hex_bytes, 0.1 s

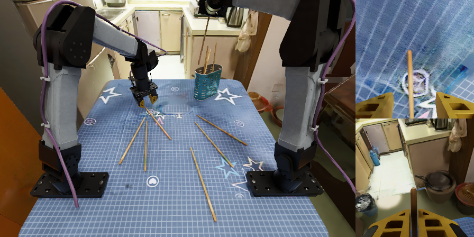R 133 92 773, 10 25 96, 98 14 -14, 3. L -136 431 601, 5 100 7, 85 -8 53, 36. Camera 478, 0 66 76, 100 0 0

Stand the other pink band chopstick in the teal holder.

82686485B7CA82C7D0FFF8168237FF7E38168009CE
